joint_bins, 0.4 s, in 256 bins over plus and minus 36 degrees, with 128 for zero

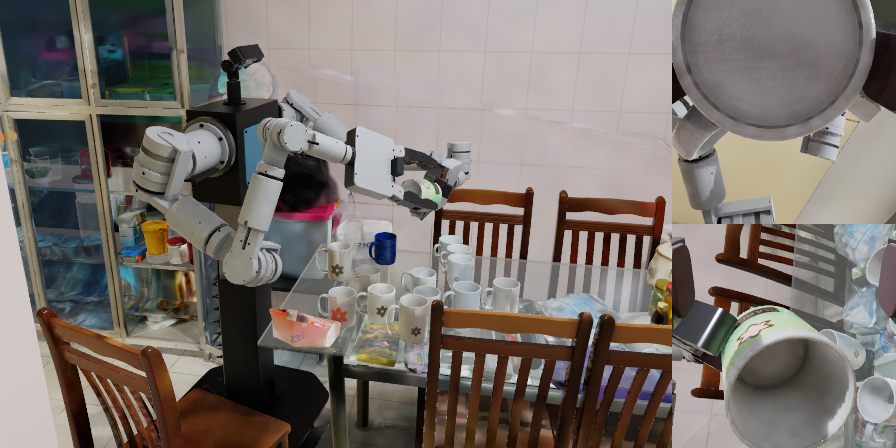R joints 156 -78 70 105 58 -89 -113, 649 -126 451, 56 72 -40, 12 -56 -82, 101. L joints -143 -93 100 -44 -104 86 -24, 612 -41 400, -9 -99 13, 28 10 95, 71. Camera 947 -1677 912, -32 88 -34, 94 34 0

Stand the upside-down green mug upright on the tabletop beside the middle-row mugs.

128 128 128 128 128 128 128 255 129 121 105 164 120 111 85 78
